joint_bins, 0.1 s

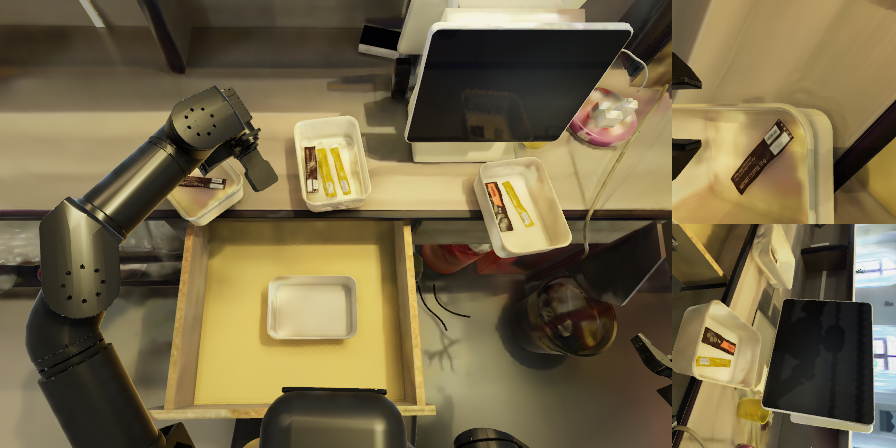R joints 26 -39 -85 -123 -27 61 88, 252 -540 210, 84 46 -28, 48 -88 0, 105. L joints 64 157 54 -65 1 -14 -77, 628 236 118, 30 36 -88, -64 76 9, 39. Camera 151 2 867, 37 -3 -93, -1 -100 2

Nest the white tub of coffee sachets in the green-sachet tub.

128 128 128 128 128 128 128 255 129 128 128 128 128 128 129 97
